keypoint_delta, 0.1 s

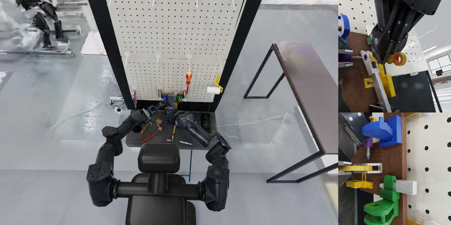R 23 1076 759, 4 62 78, 100 0 -6, 8. L -34 1072 797, 81 -23 54, 2 93 36, 14. Camera 1369, 0 83 55, 100 -1 0

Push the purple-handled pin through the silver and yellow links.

R500499501508500499492500500 L500500500500487495500512505
